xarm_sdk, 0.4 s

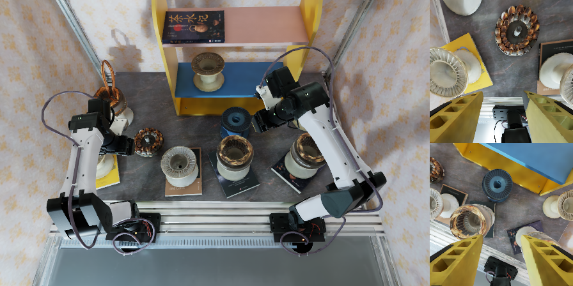R 272 -174 282, 35 16 -92, 43 -90 0, 56. L 222 338 176, 19 3 -98, -5 -100 -4, 57. Camera -177 -13 949, 48 1 -87, 0 -100 -1
right.set_servo_cartesian([271.5, -173.8, 281.7, 179.7, -22.9, 25.6])
right.set_gripper_position(512)
left.set_servo_cartesian([221.5, 338.3, 175.7, -177.7, -10.6, -3.0])
left.set_gripper_position(524)

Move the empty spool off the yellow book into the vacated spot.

right.set_servo_cartesian([271.3, -173.9, 281.8, 179.7, -22.9, 25.6])
right.set_gripper_position(514)
left.set_servo_cartesian([234.7, 399.7, 166.9, -180.3, -7.3, 7.5])
left.set_gripper_position(529)
